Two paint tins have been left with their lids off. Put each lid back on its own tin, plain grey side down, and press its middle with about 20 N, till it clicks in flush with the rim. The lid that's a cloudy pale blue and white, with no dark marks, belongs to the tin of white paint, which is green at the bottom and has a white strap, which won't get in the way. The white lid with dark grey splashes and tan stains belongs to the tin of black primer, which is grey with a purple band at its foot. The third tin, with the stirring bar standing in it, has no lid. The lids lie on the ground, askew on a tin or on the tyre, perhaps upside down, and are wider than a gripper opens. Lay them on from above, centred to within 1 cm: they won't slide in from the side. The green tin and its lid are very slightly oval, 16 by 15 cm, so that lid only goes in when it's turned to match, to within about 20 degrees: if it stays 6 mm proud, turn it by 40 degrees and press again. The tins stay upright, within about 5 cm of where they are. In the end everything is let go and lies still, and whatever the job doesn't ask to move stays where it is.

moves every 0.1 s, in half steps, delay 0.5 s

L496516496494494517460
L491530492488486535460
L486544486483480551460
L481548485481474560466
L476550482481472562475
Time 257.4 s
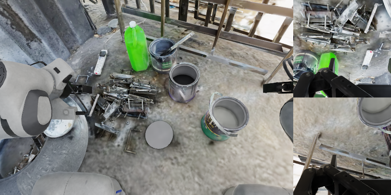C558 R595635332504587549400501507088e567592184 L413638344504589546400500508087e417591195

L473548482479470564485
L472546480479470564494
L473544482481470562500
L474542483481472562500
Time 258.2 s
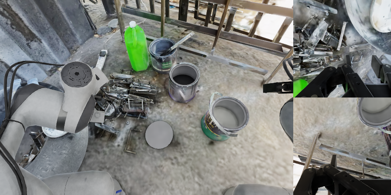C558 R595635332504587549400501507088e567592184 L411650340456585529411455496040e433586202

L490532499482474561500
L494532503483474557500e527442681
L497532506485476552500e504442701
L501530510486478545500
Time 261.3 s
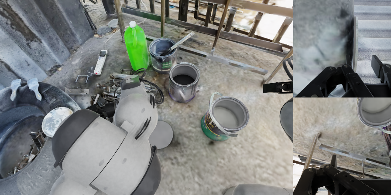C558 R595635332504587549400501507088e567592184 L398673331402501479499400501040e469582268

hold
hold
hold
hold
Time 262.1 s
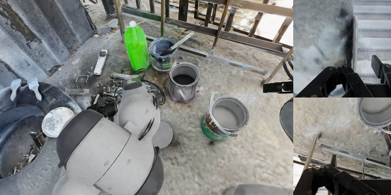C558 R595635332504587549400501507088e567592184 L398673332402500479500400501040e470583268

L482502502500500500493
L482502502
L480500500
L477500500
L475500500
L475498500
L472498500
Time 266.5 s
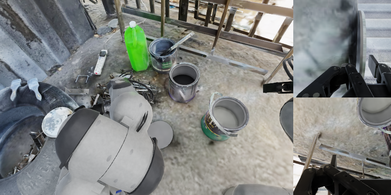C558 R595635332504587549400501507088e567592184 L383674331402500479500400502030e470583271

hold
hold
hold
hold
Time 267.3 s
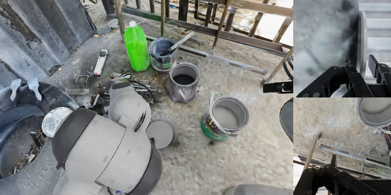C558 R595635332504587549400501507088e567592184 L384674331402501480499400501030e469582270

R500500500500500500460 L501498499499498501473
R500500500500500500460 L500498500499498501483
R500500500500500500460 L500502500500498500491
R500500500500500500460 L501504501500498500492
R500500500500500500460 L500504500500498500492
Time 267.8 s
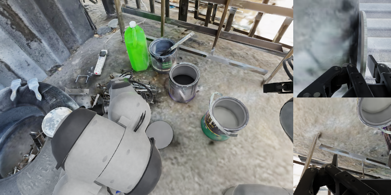C558 R595635332504587549400501507079e567592184 L384674331402501480499400501022e469582270

R500500500500500500466 L501504501
R500500500500500500476 L501504501
R500500500500500500486 L500504500
L501504501
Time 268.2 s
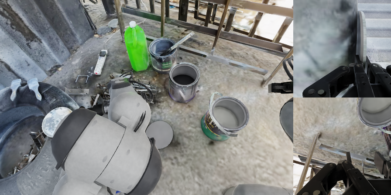C558 R595635332504587549400501507039e567592184 L383674331402500480500400502008e469582270

L500504500
L501504501
L501504501
L501504501
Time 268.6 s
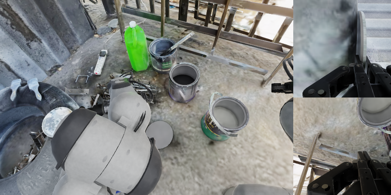C558 R595635332504587549400501507004e567592184 L383674331402500480500400501008e469582270

L501504501
L501504501
L501504501
R499502504500498500500 L510482504500502500492
R496504507499496499500 L518460507500506500492
R490510518496486496500 L548444519499516499492
R485518533494478494500 L577432531497526497492
R479526550490468493500 L611452542494540497492e450460420
R476530564487460490500 L632474549491550497492e467474422
R478530574486456489500 L643488554490556499492
R479528581486452489500 L645490558492558503492
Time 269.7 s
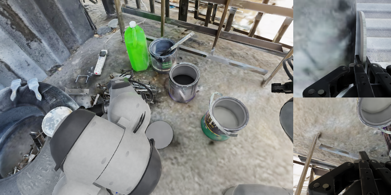C558 R595635332504587549400501506000e567592184 L384672331402500481500400500008e468581268

R481528585484452487500 L645490561493558501492
R484528585484452487500 L646494565493558501492
R482528586486452486500 L649498568492560500492e507508448
R482528586486454486500 L652500568492560500492e511512449
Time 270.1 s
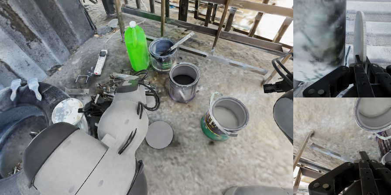C558 R590639336500589545400504492000e572587189 L400667337400503500497400500008e463576259

R482528586486454486500 L653498567493560501492
R482528586486452486500 L655492568496560504492
R484528588487452485500 L655490568497560506492
R482530586486452486500 L655490568497560506492
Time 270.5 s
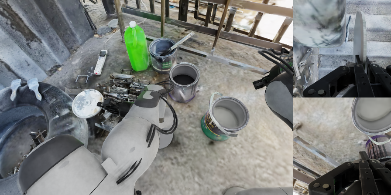C558 R585644345494592538405507469000e579578201 L422667345404503529497400502008e462576251

R481530585487454487500 L656492567499558504492e531528455
R479530584486454489500 L657492565500558506492e536532454
R478530582486452489500 L660490565500560506492
R477528581483452489500 L662488564503560506492
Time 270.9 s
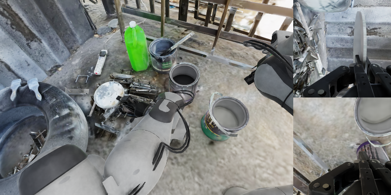C558 R581649355492595530416509447000e583570217 L444669354417508556495400506008e462576246

R475528579483452489500 L660490562504560504492e548542466
R474528581482454490500 L660494562506560503492e554546471
R474528581482454490500 L657496565506558503492
R474528581482454490500 L657496568506558503492
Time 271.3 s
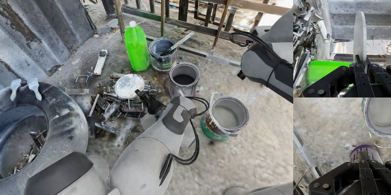C558 R577655365492597523431511429000e582566233 L466671364437511577495401510008e464578243

R475528579483452489500 L653502567504558501492
R475526577483452489500 L652506565503558500492e572564504
R479520567486462492500 L628522556503546500492e576570508
R482516558489470494500 L608536547504534501492
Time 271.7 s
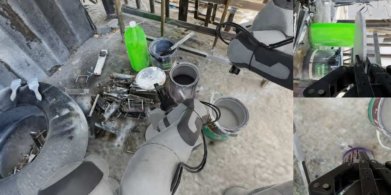C558 R574659373493599516447510416000e580565247 L486671371460512591497401512008e467581240

R485510547490478496500 L587552538504526501492
R488506538491480497500 L578564532504522501492
R489498528493486499500 L557548525504516501492
R492494520496492501500 L538528521504510501492
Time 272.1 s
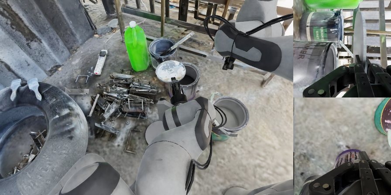C558 R569665384497600506471505405000e574567263 L510672380491513599500401513008e474586241

R493492513497496503500 L528510517504508501492
R494492509 L523498514503506500492
R494492506 L520494511
R494492506 L518494510
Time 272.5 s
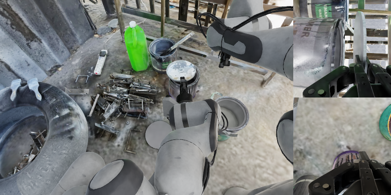C558 R567668389500600502482503402000e570569271 L521679384503513599501401513008e482593244

R496492504 L517496511
R496492504 L516496510
R497494506 L516496510
R497496506 L516496510
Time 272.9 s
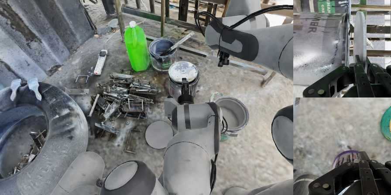C558 R567668391501600502483502401000e569570273 L523682385505511599502401511008e486598244

R499496504 L516496510
R499496504 L516496510
R499496504 L514496508
R499496504 L510498507
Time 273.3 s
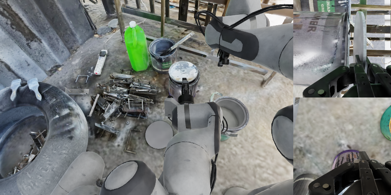C558 R567668391500600502484502401000e569570273 L523682385505511599502401511008e486598244

R499496504 L504498504
R499498504
R501498504
hold
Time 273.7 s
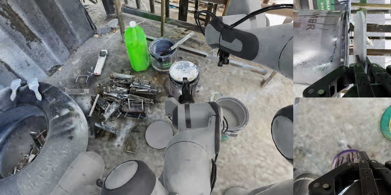C558 R566667391500600502484502401000e569570273 L524682386506511599502401511008e486598244

hold
hold
hold
hold
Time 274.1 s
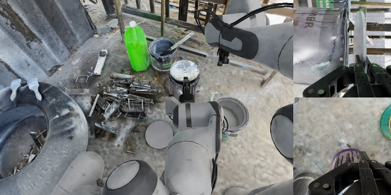C558 R566667391499600501484501401000e569570274 L525682386507511599502401511008e486598244

hold
hold
hold
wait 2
L500504497
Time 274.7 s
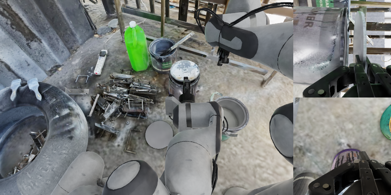C558 R566667391499600501484501401000e569570274 L525682386507511599502401511008e486599244

L500510494
L500514494
L501518493
L501524493
L503524491
L501526493
L501526496
L500524497
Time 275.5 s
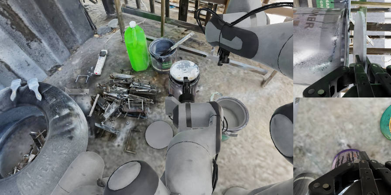C558 R566667391499600501484501401000e569570274 L525682387507511599502401511008e487599244

L500500500
hold
hold
hold
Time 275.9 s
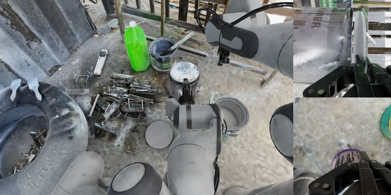C558 R566667391499600501484501401000e569570274 L525684386508511599502401511008e488601243

L500498500500500500514
L500496500500500500509
R490502501 L500494500500500500509
R483504503 L499502496
R455508509 L496502476
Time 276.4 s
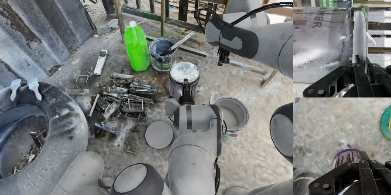C558 R566667391499600501484501401000e569570274 L525685386508511599502401510008e488601243

R431512516 L495502456
R400520525 L492500436
R380528531 L488498421
R367542535 L477488415493498501500
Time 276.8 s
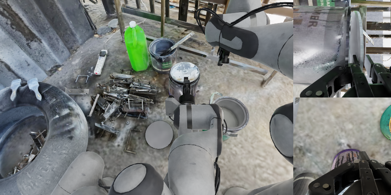C558 R566667391499600501484501401000e569570274 L525683386508509599502400509017e488601243

R366554539500506497500 L467482414489496503500
R367564543501506499500 L457476418486494503500
R369570548503506497500 L450472423483494503500
R406570542506506497500 L443482433479494504500e409414489
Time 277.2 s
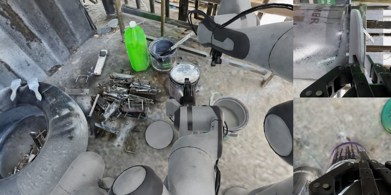C558 R556669393498600500487500401000e567572277 L527683384509510599502400509017e487601241

R439568536506508497500 L439494440473494504500e410416504
R473554527506508500500 L436508448470494504500
R493540521506508500500 L436514454469494506500
R499526518507508501500 L437518455469494506500
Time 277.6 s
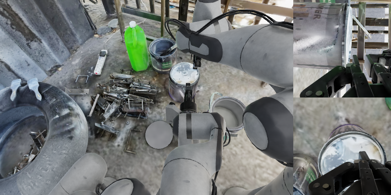C558 R536676395499600498488498401000e560576283 L526680374510512599502401511017e481595235

R500522514507506501500 L442522454468496507500
R500524514506506500500 L453524459475496506500
R502522513506506500500 L467528465480498506500
R500522511507506499500 L476530470486498506500
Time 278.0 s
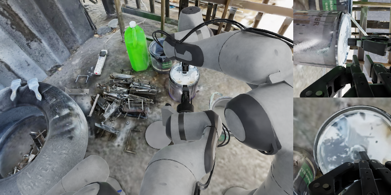C558 R526686398500600497487497401000e555581290 L521675368510519598502402519017e472586233

R500522511507506499500 L481528473489498506500
R500522511507506499500 L483526478492498506500
R500522511507506499500 L483524478493498504500
R500522511507506499500 L484524479493498504500
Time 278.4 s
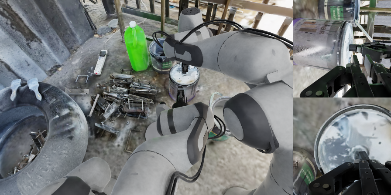C558 R526687399499600498487498401000e555581290 L516674366508529595502404529017e464580235

R500522511507506499500 L484524479493498504500
R501536507504504499500 L484524479493498504500
R503550500500504497500 L484524479493498504500
R506564494497502497500 L484524479493498504500
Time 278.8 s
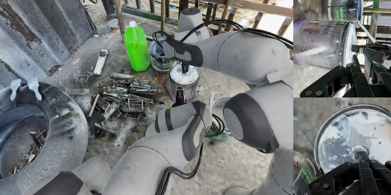C558 R526687399499600498487498401000e555581290 L515675365508531595502405531017e462578236

R506578489494502497500 L487520482494498506500
R507590484493500496500 L490512487
R508600480490500496500 L493504496
R500500500500500500500 L496500499
R500500500 L496498501
R500498500
hold
